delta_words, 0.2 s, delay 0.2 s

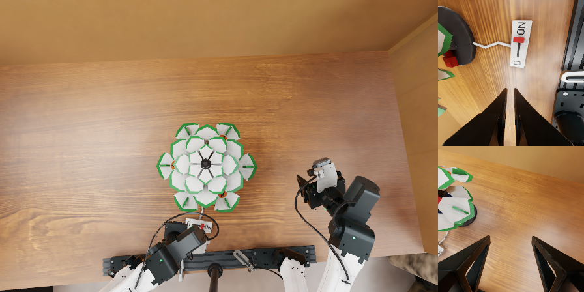R 275 863 24, -22 77 60, 94 0 34, 65. L -122 1011 -146, 0 97 25, -12 25 -96, 10. Camera 1115, 1 99 12, 100 -1 0

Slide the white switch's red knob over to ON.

R right 0 tipaway 0 open 1 L left 39 up 36 away 3 tipaway 1 ccw 16 open 27
